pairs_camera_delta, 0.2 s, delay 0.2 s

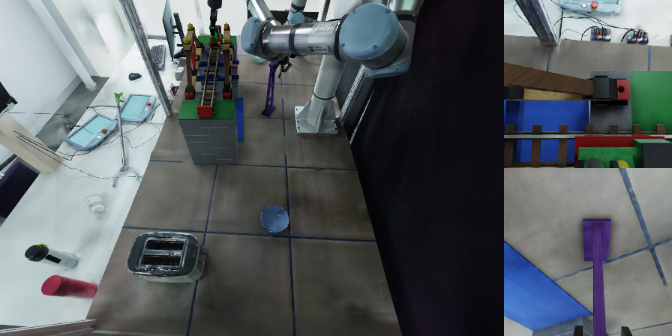R 154 -581 1353, -34 89 31, 86 43 -28, 37. L -218 -770 1201, -22 56 80, -3 -82 57, 25. Camera 1019, 1 -57 -82

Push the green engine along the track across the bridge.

R: rotation rx=+0.1 ry=+0.0 rz=-0.1 grip=+1 | L: position x=+0 y=-27 z=+16 rotation rx=+0.2 ry=-3.4 rz=+2.3 grip=+1
